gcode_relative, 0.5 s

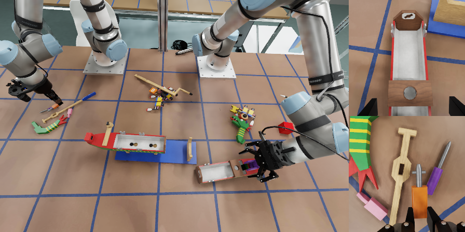R 358 -540 40, -2 -2 -100, -60 -80 3, 20. L 697 348 96, 7 -49 -87, -99 -16 1, 88. Camera 816 17 706, -50 7 -86, 2 100 6

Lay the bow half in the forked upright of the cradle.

T1 G91 G1 X0.0 Y0.0 Z0.0 A0.0 B0.0 C0.0 S0.0
T2 G91 G1 X0.4 Y-0.7 Z-1.6
